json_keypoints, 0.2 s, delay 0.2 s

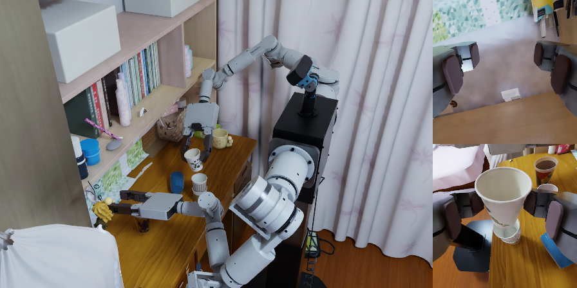R 489 -80 246, -17 79 -59, 96 0 -28, 65. L 697 252 202, 98 8 -15, -4 96 27, 101. Base. Camera -194 1272 1369, 32 -76 -56, -92 -39 0
{"right": {"points": [509.9, -174.9, 316.4, 448.4, -80.3, 257.5, 530.0, -80.0, 234.0]}, "left": {"points": [579.1, 242.0, 220.0, 695.0, 310.0, 218.1, 699.5, 193.5, 184.9]}, "base": [0.0, 0.0, 0.000]}

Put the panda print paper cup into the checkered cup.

{"right": {"points": [493.4, -175.9, 286.6, 425.4, -89.5, 222.7, 507.0, -69.0, 219.1]}, "left": {"points": [579.1, 241.9, 220.0, 695.1, 309.7, 218.1, 699.5, 193.6, 185.0]}}
